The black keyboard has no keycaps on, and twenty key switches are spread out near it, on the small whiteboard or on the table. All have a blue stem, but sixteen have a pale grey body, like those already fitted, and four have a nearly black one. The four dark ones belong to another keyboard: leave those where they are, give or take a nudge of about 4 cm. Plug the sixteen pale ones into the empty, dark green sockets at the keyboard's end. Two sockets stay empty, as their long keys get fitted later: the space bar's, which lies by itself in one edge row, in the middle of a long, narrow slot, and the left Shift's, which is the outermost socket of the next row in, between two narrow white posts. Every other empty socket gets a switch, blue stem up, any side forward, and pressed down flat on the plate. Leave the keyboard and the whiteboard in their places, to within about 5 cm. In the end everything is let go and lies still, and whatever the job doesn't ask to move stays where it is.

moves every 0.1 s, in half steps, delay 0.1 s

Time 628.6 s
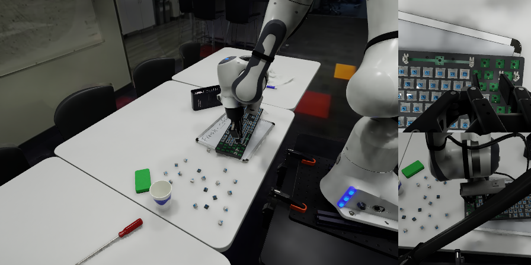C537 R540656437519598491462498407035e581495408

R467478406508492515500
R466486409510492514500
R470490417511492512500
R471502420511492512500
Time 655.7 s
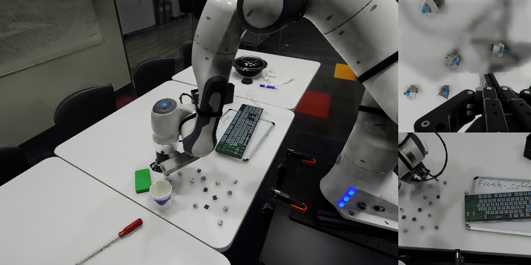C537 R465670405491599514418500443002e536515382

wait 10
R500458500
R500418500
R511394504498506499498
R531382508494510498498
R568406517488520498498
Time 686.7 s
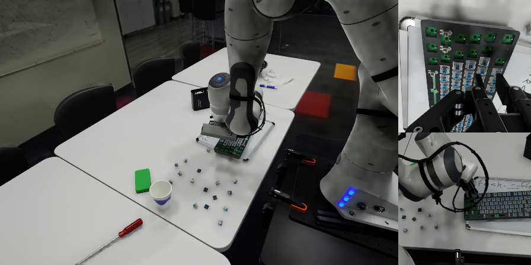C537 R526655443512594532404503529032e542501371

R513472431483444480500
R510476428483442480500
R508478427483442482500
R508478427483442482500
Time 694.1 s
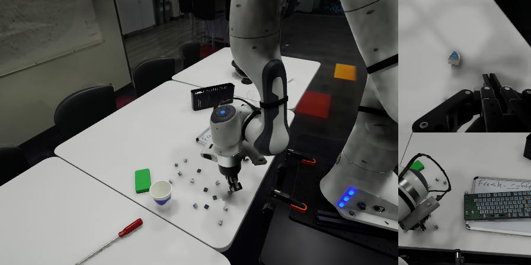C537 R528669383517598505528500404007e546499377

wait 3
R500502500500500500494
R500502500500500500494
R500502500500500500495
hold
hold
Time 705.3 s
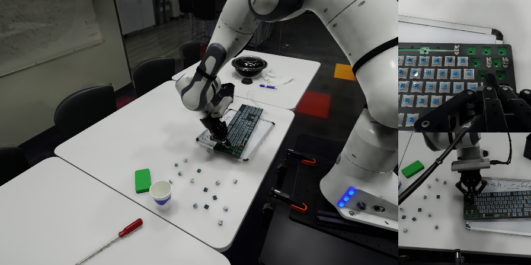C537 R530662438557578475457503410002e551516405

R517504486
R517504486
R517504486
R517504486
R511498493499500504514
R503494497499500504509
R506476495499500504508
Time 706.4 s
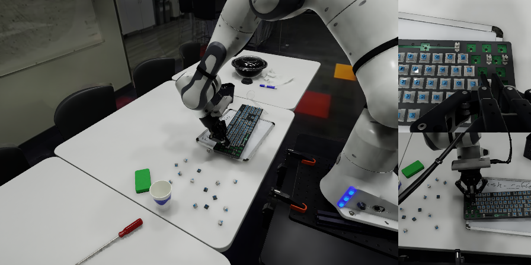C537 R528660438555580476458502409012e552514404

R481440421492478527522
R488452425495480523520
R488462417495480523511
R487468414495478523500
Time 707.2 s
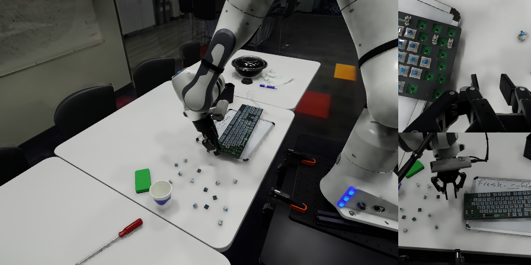C537 R515656417539590482479489403034e556502397

R479470405501472523500
R479470407501470523500
R480470410504470522500
R480472410504470522500
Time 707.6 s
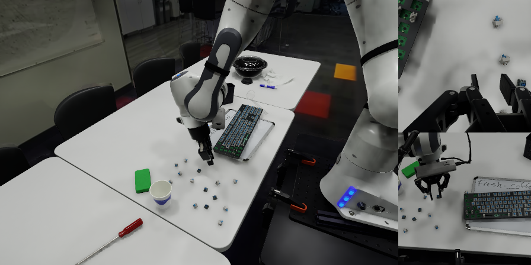C537 R507656403529594485492486401034e556498393

R481472412506468521500
R481474414508468521500
R482482417508466521500
R482490419509468519500
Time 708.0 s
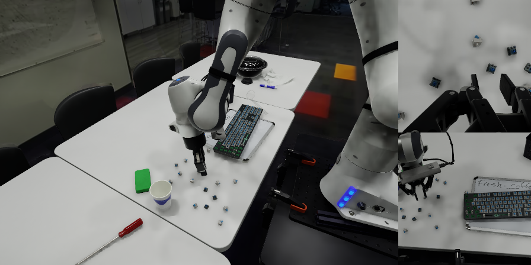C537 R500655390519597488506487401034e554496388

R482496419510468520500
R493492443508478513500
R491504443510478514500
R488516446510476516500
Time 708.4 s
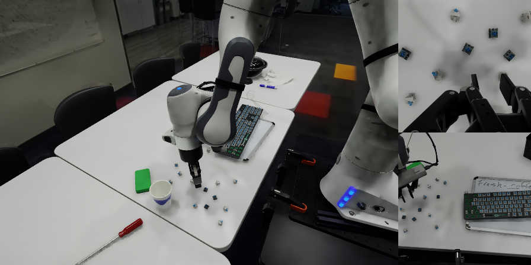C537 R495656378512599492520490402034e551496383

R490520453510476516500
R492528451508478513500
R494528458509480511500
R496524467508484509500
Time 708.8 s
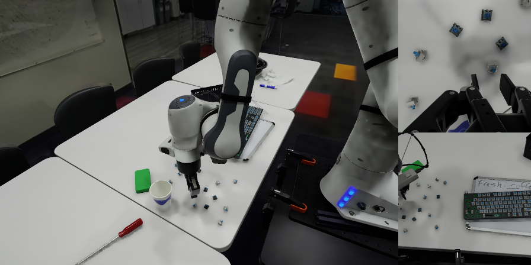C537 R491661371504600496530495405034e547499378

R497524476508488509500
R497522484506490506500
R498516493506492506500
R501514498505494504500
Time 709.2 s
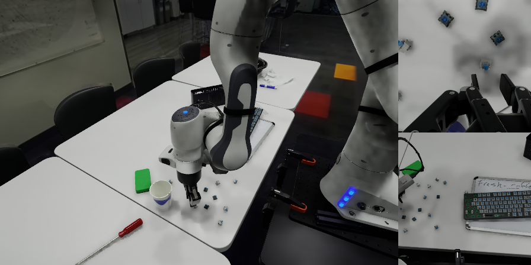C537 R490665367501600498535498406034e542502374

R501512503504496501500
R503512503
R503508503
R503508503
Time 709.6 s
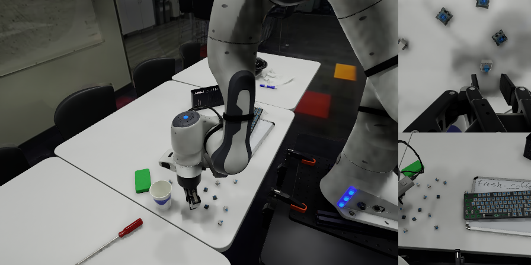C537 R490667367501600499535498406034e540504373

R504508501
R504506501
R504504501
hold
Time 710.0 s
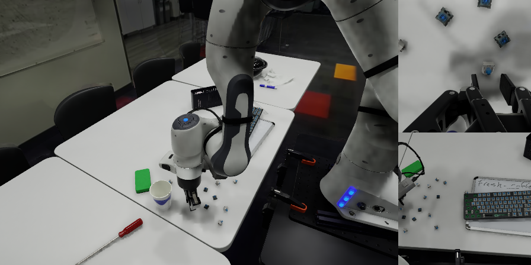C537 R490669367501600499535498406034e539506373

R504496501
R504494501
R504494501
R504492501
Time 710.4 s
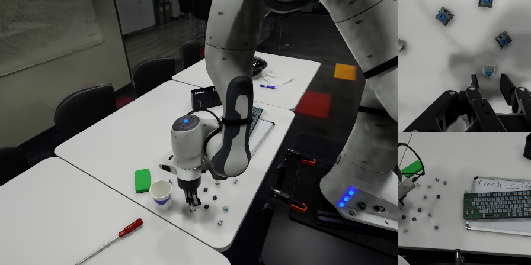C537 R490670367501600499536499407034e539506373

R504492499
R504492499
R504492501
R504492501
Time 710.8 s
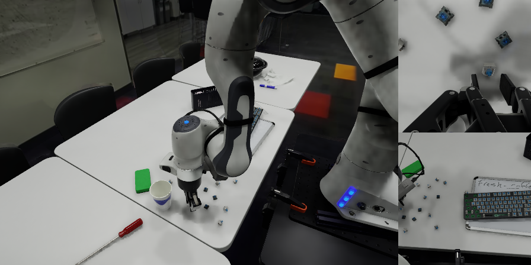C537 R490670367501600500536500407034e539506373

R504494501
R504494499
R506496500
R506498500
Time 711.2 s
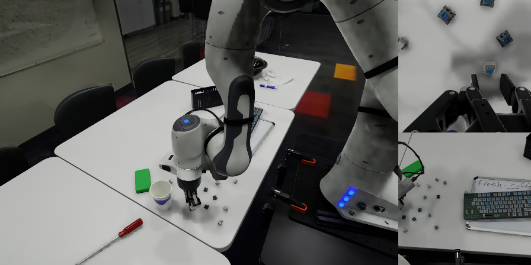C537 R490669367500600500536500407034e539506372

R504498499
hold
hold
hold
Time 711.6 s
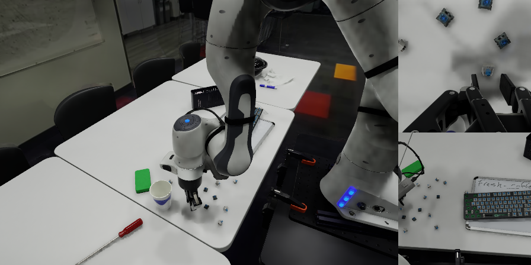C537 R491669367501600500536500407034e539505372

hold
R500502500500500500472
R502504501500500500472
R502504501500500500475
R500504500500500500485
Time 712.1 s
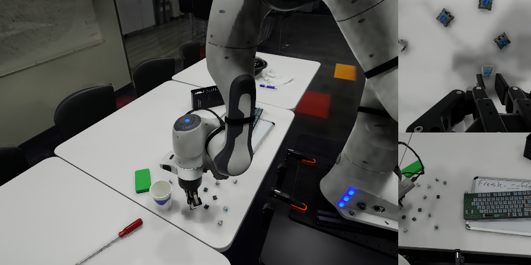C537 R491669367501600500536500407013e539505372

R500502500500500500494
hold
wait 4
R498502499500500500494
R498502499500500500494
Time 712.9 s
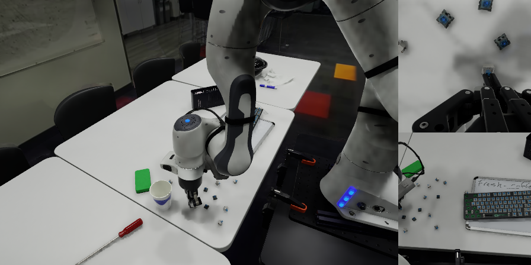C537 R491669367501600500536500407005e539505372

R498502499500500500495
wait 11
R498462499
R498422499
R505398510497496501498
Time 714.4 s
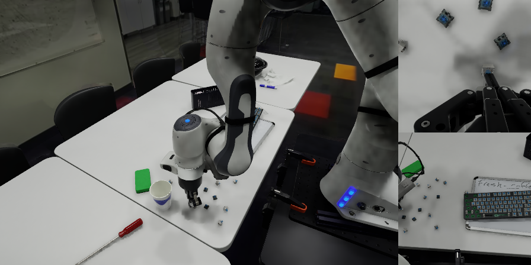C537 R490668367500600500536500407002e541503373

R521382521496492501498
R546404548492482500498
R566432569487474500498
R566458563487476500498
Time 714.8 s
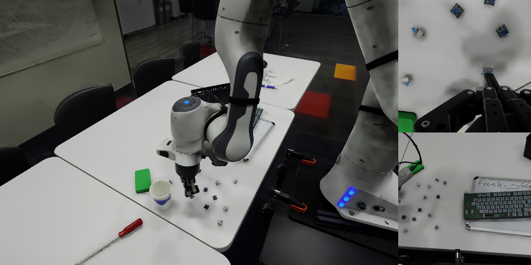C537 R490655372498600498542499409002e550496379

R568476565487476500498
R564482562487476502498
R561484565486474504498
R546484546491480503498
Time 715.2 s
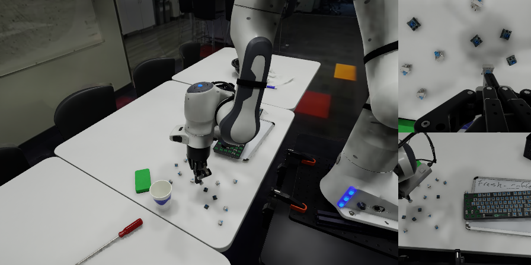C537 R498654383497600492551494414002e558494390

R547486550491480503498
R549486551488478505498
R553488559488474505498
R544490547489480503498
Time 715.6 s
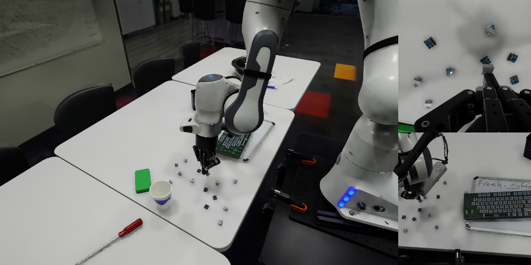C537 R504653392496599487559492420002e567494399

R545494550488480505498
R545494550488478505498
R548492559486474506498
R538492546488480505498
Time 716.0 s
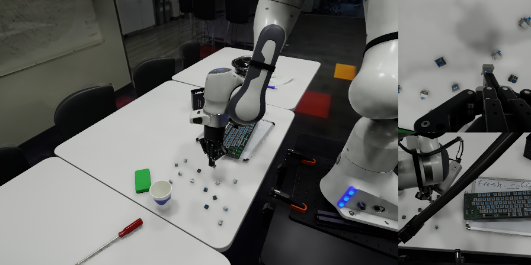C537 R511653402495598483567491426002e576495406

R536492551487480507498
R535494555487478508498
R538494565484474510498
R526494550487482508498
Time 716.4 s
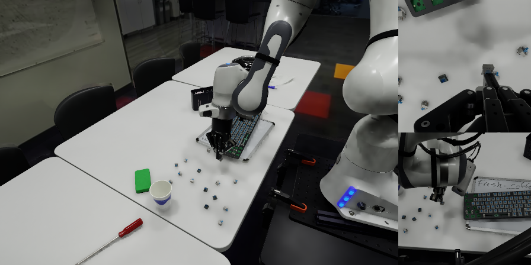C537 R518653411494598479574490433002e587497412

R527494555487482508498
R529494555486478510498
R532492565486474512498
R522490551486482510498
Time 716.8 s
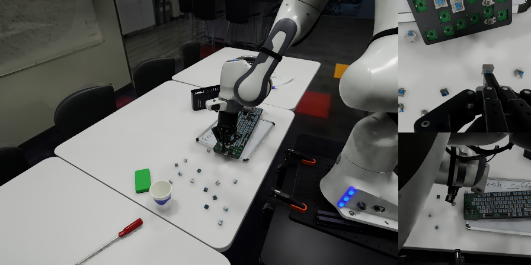C537 R524653421494596474580489440002e596500417

R524494551486482512498
R521498546486480512498
R520498544486478512498
R515502540486482512498
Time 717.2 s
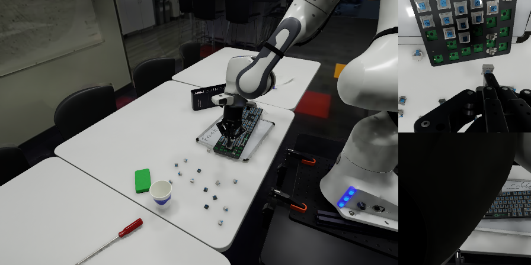C537 R530654429493595470585490448002e604504420

R510504535488484513498
R504504526488486511498
R500500519491488510498
R496496511491490508498
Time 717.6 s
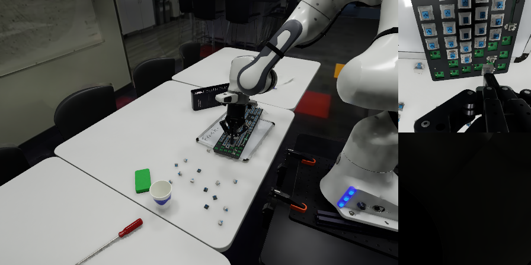C537 R532657435492594466588491453002e608508423

R496496507491492508498
R498498506494492506498
R500500508494494506498
R500500506494494506498
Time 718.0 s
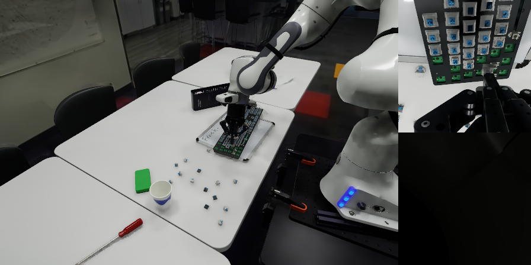C537 R532658436491593465589492455002e610510424

R503502505494494505498
R501502503494494505498
R501500503494496505498
R501496503497496503498
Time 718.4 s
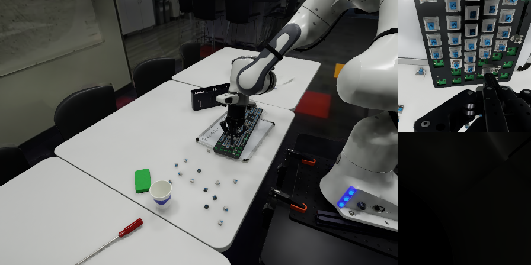C537 R532659436490593464589492455002e610512425

R501494503497496503498
R501492503497494503498
R501492503497494503498
R502492501
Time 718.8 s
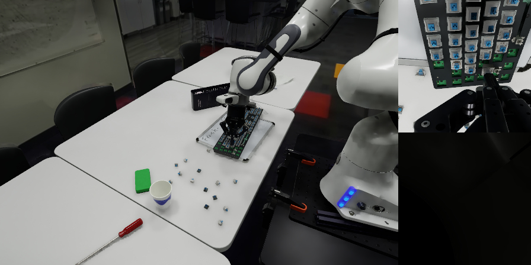C537 R533659437490593464590492456002e610512425

R498492499
R497492497
R495494496
R497496497
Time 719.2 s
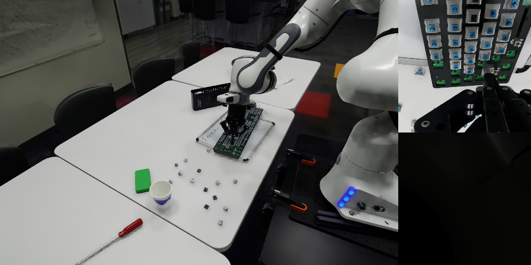C537 R533659437490592463590493457002e611512425

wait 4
R500504500
R499506502500502500498
R499508502
R499510502
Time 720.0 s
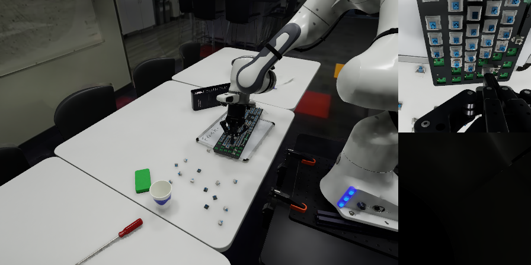C537 R533659436490592462590493457002e611513425

R499512504
R499514504
R501514504
R502516507
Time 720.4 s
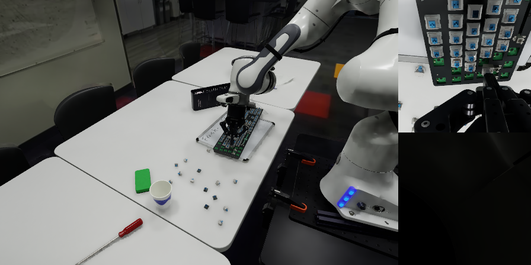C537 R532659436489592461590493457002e611513426

R502516507
R504516508
R502516507
R502516507
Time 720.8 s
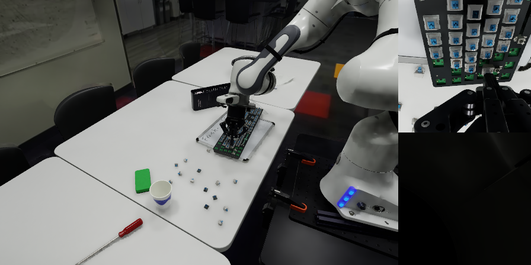C537 R532660436489591461590492457002e611514426

R501514509
R501514509
R501512509
R501512509
R501512509
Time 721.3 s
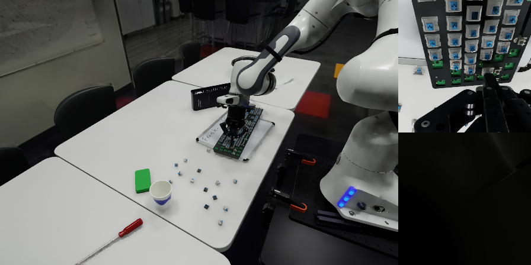C537 R533661436489591461590492456002e611515426

R498508508
R498506506
R499504504
R501504503
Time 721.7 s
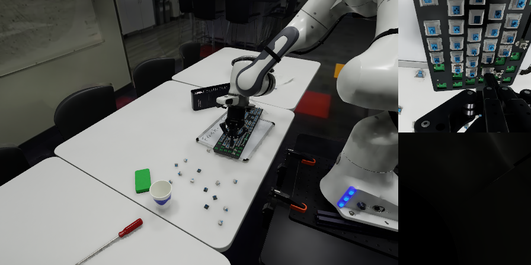C537 R532661436489592462590492457002e610515427

R503504503
R503504503
R504504501
R498502499
R494500498
R492500498
R490500497
R492500498
R492498498
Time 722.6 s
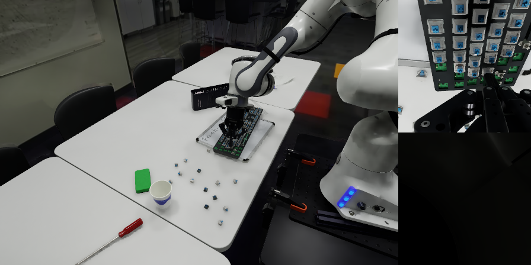C537 R531662436489592462590493457002e609515427

R494498498
R495498496
R498500499
R500502500
hold
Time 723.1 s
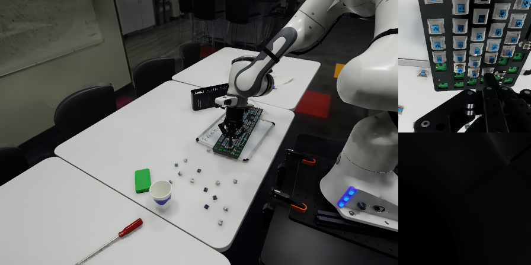C537 R531662436489592462590493457002e609515427

R502504501
hold
hold
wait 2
R506502495
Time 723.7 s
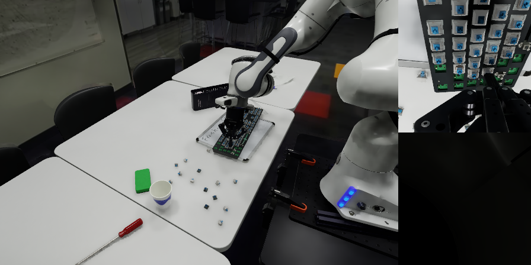C537 R531662436489592463590493457002e609515427

R511504493499502502498
R511504491
R516504488498502508498
R521504486496502511498
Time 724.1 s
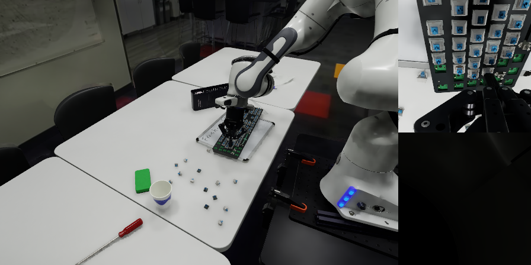C537 R531662436489592463590493457002e610515427

R524504484494500511498
R524504484493498515498
R524504483493498517498
R522504484492498518498
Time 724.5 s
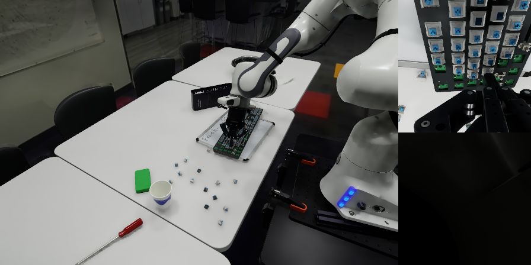C537 R532662437484591462590497456002e613516427

R520504483490498518498
R515504486491496516498
R511504487491496514498
R511504487493498510498
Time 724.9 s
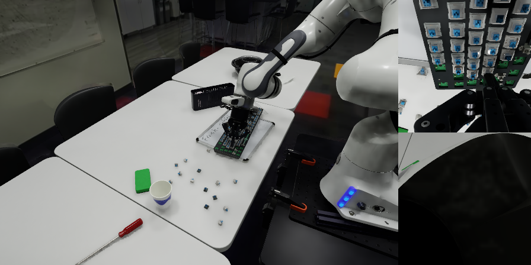C537 R533662437478589461590502456002e618518427

R509504486493498508498
R509504486494498506498
R509504486494498505498
R509504486494498505498
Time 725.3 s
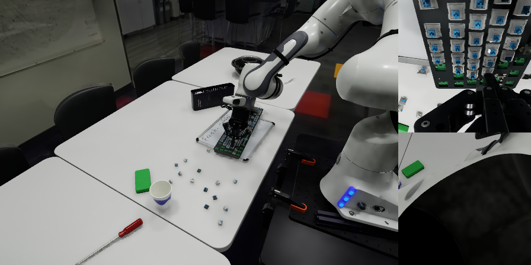C537 R533662437477589460590503456002e620520427

R509504486494498505498
R509504486494498505498
R509504486494498505498
R507498492494498505514
R503494497494498505509
R504476495494498505508
R506458495494498505500
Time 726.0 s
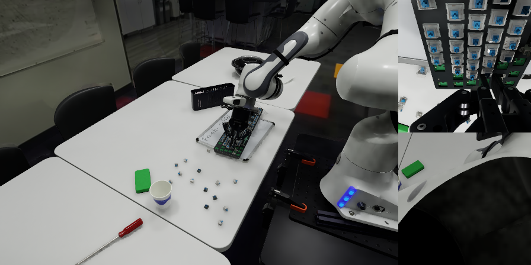C537 R533663437477589460589503456011e620520427

R493440496497500501500
R483426495501502496500
R460432494508508488511
R441444494512514481511
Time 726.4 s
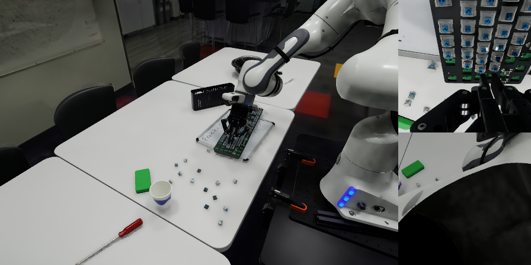C537 R529657439475589462588505454014e619518427

R444458493515512480509
R432470495517514480500
R431478506521516479500
R450484512518514483500
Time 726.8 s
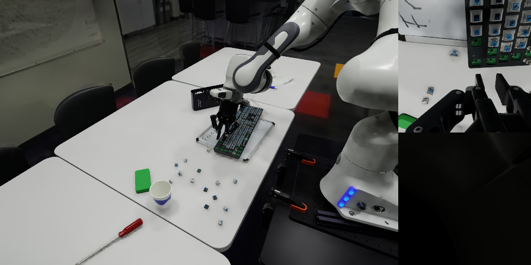C537 R517654437480593470585502447023e607512425

R455494517518514483500
R458502520517514485500
R468516521514512488500
R476526517512508489500
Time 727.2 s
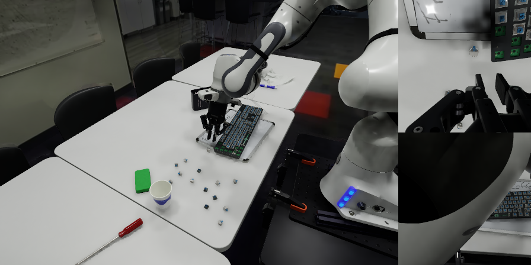C537 R508655439484596478581500442023e595510424

R489538513509504492500
R498546512506504495500
R501552509
R503550505
